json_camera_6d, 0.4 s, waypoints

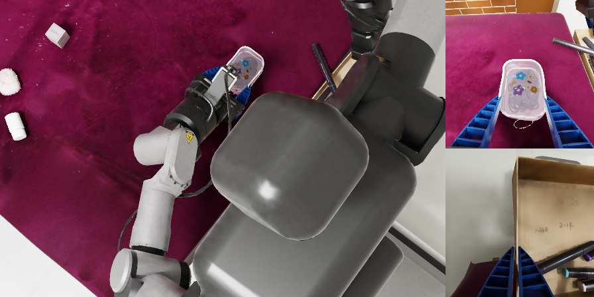R 361 -190 1555, 29 59 75, -62 71 -32, 6. L 27 -155 1477, 50 -55 67, 79 61 -9, 62. Camera 1492, 0 -15 -99
{"right": {"position": [0.361, -0.190, 1.555], "rotation": [0.724, 0.377, -0.577, -0.625, 0.713, -0.318], "gripper": 0.006}, "left": {"position": [0.027, -0.155, 1.477], "rotation": [0.354, -0.573, -0.739, 0.788, 0.608, -0.094], "gripper": 0.062}}

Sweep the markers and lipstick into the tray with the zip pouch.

{"right": {"position": [0.353, -0.181, 1.548], "rotation": [0.716, 0.381, -0.585, -0.630, 0.713, -0.307], "gripper": 0.000}, "left": {"position": [0.027, -0.154, 1.477], "rotation": [0.355, -0.573, -0.739, 0.787, 0.609, -0.094], "gripper": 0.051}}
